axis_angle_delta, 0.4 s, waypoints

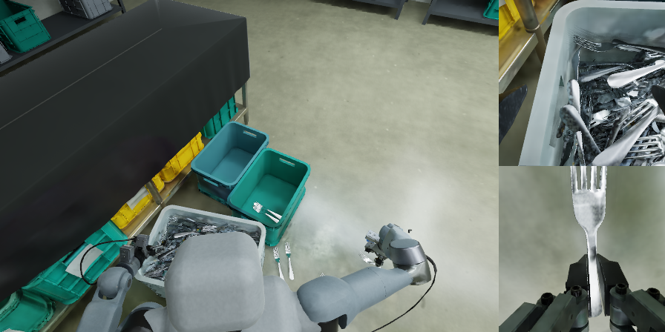R 262 -699 88, -13 -10 -99, 69 -73 -1, 8. L 413 337 361, 77 -20 -61, -26 -97 -1, 101. Camera -107 -56 1471, 62 -4 -79, -10 -99 -3

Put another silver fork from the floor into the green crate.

right position: 8.0 8.7 8.8; rotation: 0.95 0.29 0.12 8.2; gripper: 0.0
